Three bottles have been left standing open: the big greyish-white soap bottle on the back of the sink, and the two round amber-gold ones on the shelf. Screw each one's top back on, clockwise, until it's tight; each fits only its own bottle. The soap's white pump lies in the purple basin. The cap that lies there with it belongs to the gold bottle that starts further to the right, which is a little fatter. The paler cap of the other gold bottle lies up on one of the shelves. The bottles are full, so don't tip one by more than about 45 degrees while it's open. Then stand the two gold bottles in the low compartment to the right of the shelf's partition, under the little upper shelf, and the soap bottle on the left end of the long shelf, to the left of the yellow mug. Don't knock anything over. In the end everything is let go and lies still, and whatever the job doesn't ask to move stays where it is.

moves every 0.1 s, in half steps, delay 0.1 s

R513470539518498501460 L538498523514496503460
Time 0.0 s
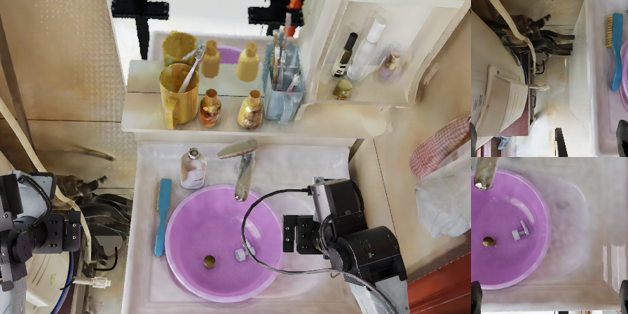C559 R554691324500588548600499502098 L429688322496586550600503504098

R525440576534496502460 L577494548528490506460
R535416603546494503470 L602494555538484507480
R537400607552490502488 L599492549540472507500
R537392607554486502494 L587492548540464507500
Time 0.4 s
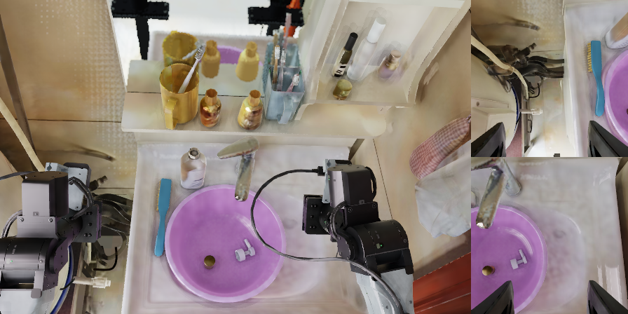C559 R559682339499576565600500502048 L448687333495575566600506501057

R533392603552484502500 L581492552539460509500
R531394602552484502500 L574492557541460509500
R529394602552484502500 L574498561541460511500
R523404594546486501500 L576500562541462513500
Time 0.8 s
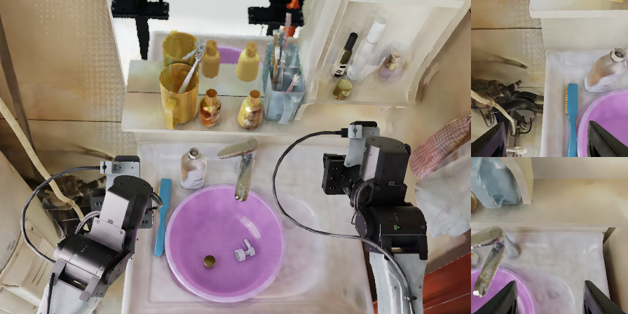C559 R565669356495556583600501505047 L465685342488559580599506510057

R518412587540488501500 L578496560543464513500
R507434571528490502500 L578494558545464515500
R504450558520492501500 L578494556543466517500
R499462538514496501500 L580492554543468517500
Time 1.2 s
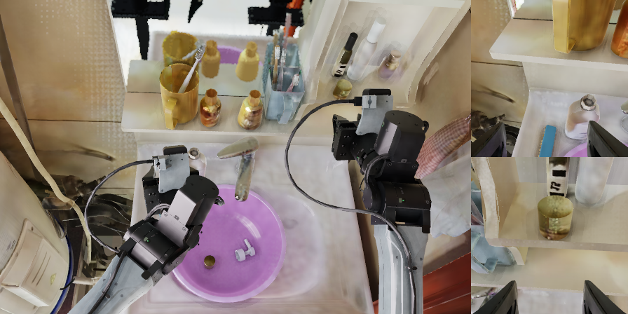C559 R568660372490541591599501510047 L483684354477538589597504523057

R500464528512498501500 L582482554543470517500
R501464516510500499500 L585472552543470519500
R501462510510500499500 L585472550540472523500
R502464504510500499500 L565484545526474526500
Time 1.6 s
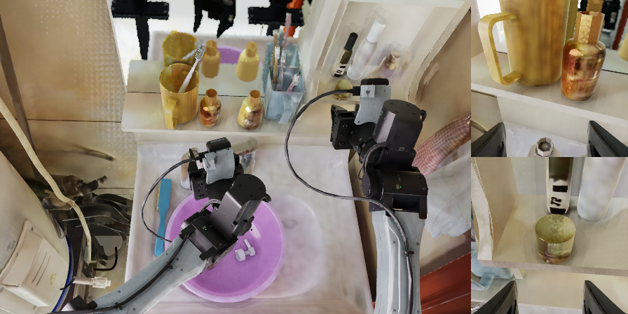C559 R568660377489539591599501511047 L503681367464507593593491536057

R502468500510500501500 L547500539512478531500
R500470500508500501500 L520500535500484528500
R500470500508500501500 L502496532494490524500
R502470500508500499500 L492490528495494514500
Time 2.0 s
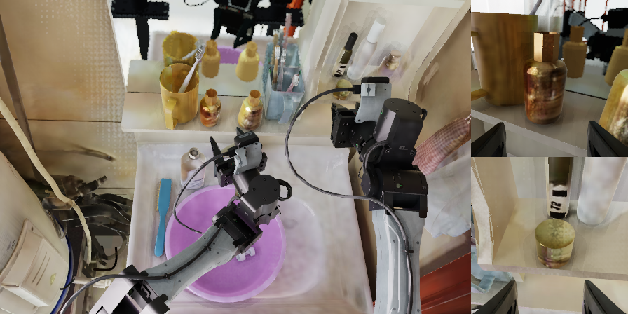C559 R568659377489539591599501511047 L509683373457497590590498543057

R502472500508498499500 L488486525500496506500
R500472500508500499500 L488492521
R500472500508500501500 L495498516
R502472500508500501500 L499500512
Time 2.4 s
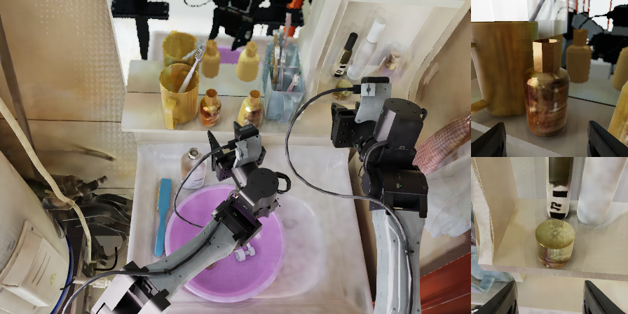C559 R568659377489539591599501511047 L508682376455496589589501545057

R502472500508500501500 L501498510
R502472500508500499500 L501498510
R502472500508500499500 L501498508
R502472500508500501500 L501498508
R500472500508500501500 L501498510
R502472500508500501500 L501498510
R502472500508500501500 L501498508
R502472500508500499500 L501498508
R500472500508500499500 L501498510
R502472500508500501500 L501498510
R502472500508500501500 L501498508
R502472500508500501500 L501498508
R502472500508500499500 L501498508
R502472500508500499500 L501498508
R502472500508500501500 L501498510
R502472500508500501500 L501498508
R502472500508500501500 L502498506
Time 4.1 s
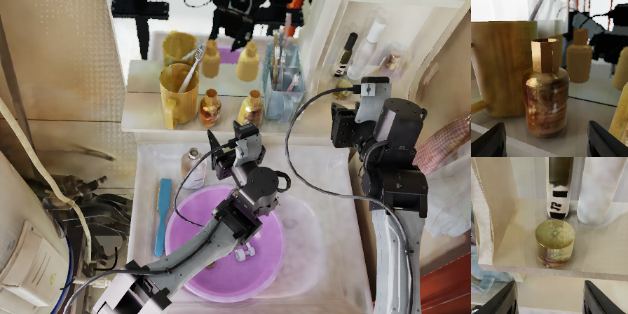C559 R568659377489539591599501511047 L507682376455496589589502546057

R500472500508500501500 L502498504
R502472500508500501500 L502498504
R502476500508500501500 L502498504
R502478500506500500500 L502498504
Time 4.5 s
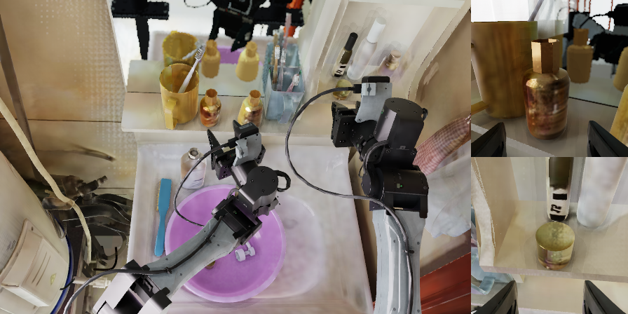C559 R568659377489538592599501511047 L507682376455496589589502546057

R500478500 L502498504
R502480498 L502500504
R502482498
R502484498
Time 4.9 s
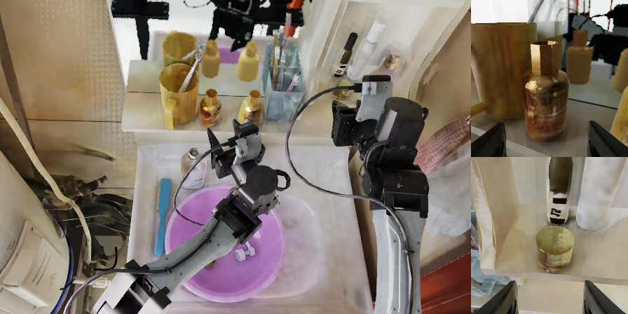C559 R568658377489537592599501511047 L508681377455496589589502545057

R500484498
R500484498
R502484498
R501486512 L493502510
R502486526 L486504521
R501490538 L480506531
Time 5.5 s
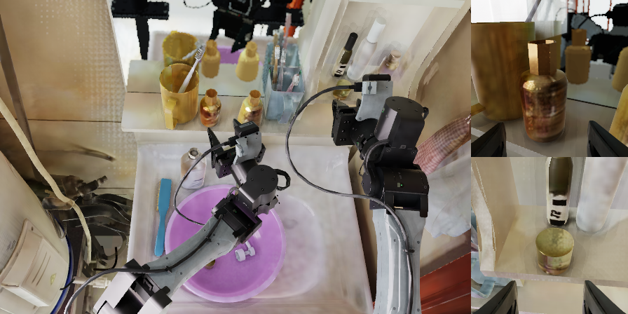C559 R568657379489537592599500511047 L507682378455496589589502545057

R501496542 L480506535
R497496538 L482504535
R496492534 L485502535
R496488526 L488500533
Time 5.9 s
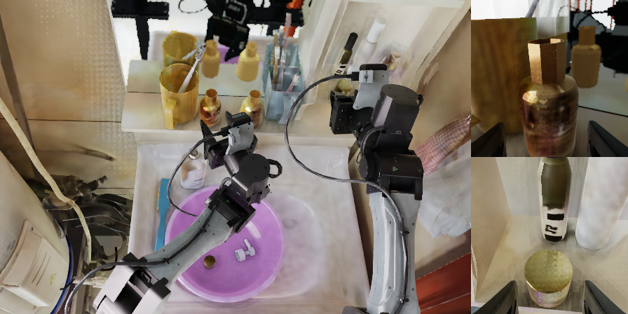C559 R568659385489538592599501511047 L503683384454496589589504546057

R499486520 L488500533502502496500
R497486512 L492500526
R497484508 L495500520502502494500
R498486504 L497500512502502494500
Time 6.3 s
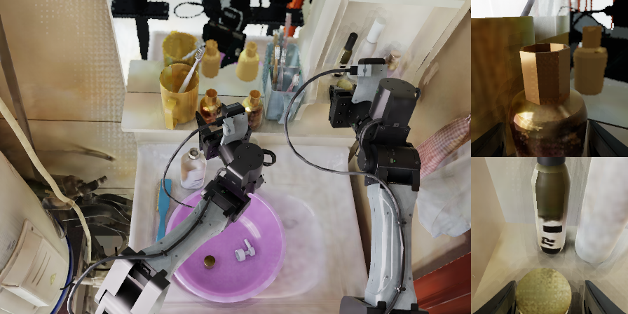C559 R568660389489537592599501511047 L501683389454496589589505546057

R498486502 L500498506504502494500
R498486500 L502500504504502496500
R498486500 L502500502
R498486500504500500470 L500500500502500496477
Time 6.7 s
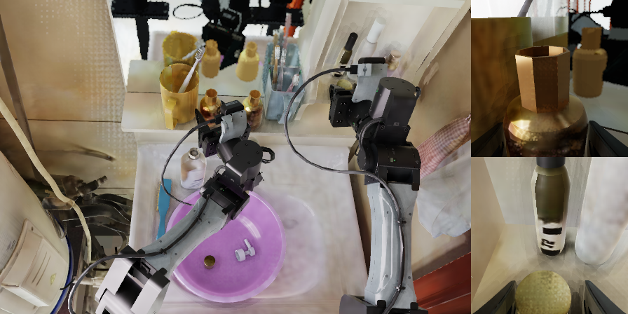C559 R568660389489537592599501511047 L500683390455496589589504545057

R498486500504500500470 L500500500502500496477
R498486500504500500486 L500500500502500496488
R498486500504500500488 L500500500502500496489
R498486500504500500488 L500500500502500496489
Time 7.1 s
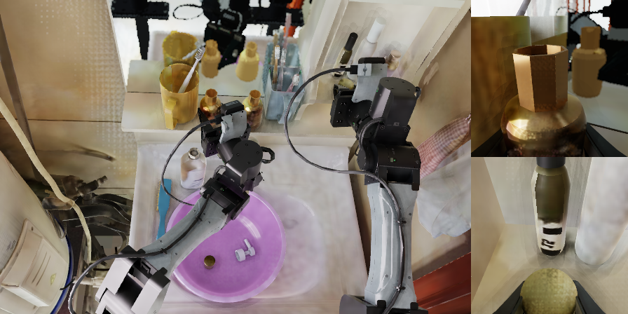C559 R568660389489537592599501511030 L501683390455496589589504545045

R498486500504500500488
R498490500
R498494502
R499480492 L502480494
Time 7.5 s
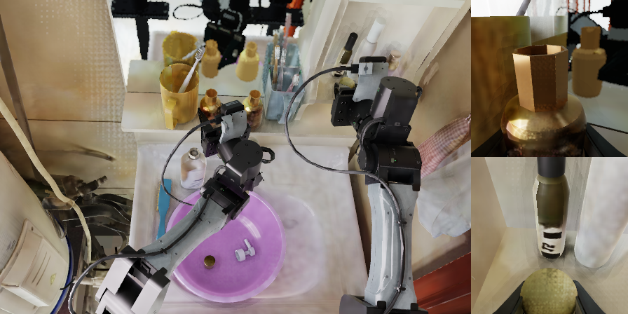C559 R568658389489536593599500511030 L501683390455496589589504545045

R499464482 L505462488
R502460450 L517452463
R505466426 L528444438504500496490
R499488398502498502490 L541454405504504498490
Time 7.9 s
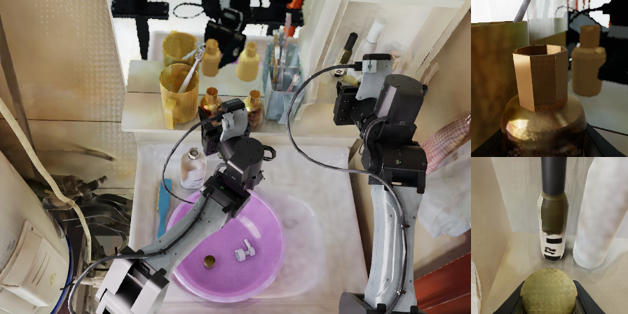C559 R568654385489536593599500511030 L502682389455497589589505545045

R491496375506492502490 L551456375504510498490
R476518380510486507490 L539474372504526506490
R463544395509480511490 L524492383503540510490
R454574413507476513490 L515516403503556520490
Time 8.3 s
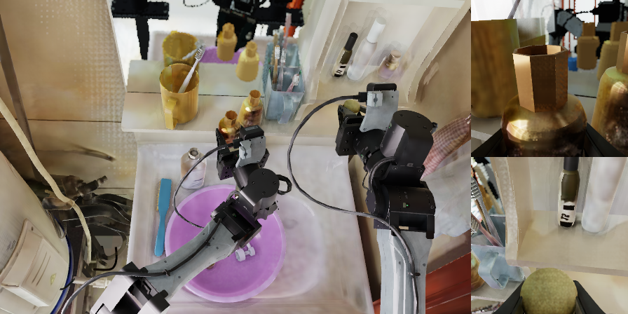C559 R565653366483528594599501517030 L511684372467496594594507533045

R445590422503474516490 L524534417502570524490
R442592420503472518490 L536542422500580528490
R438586417505472518490 L546544421500586528490
R432582413507470519490 L548540419504590526490
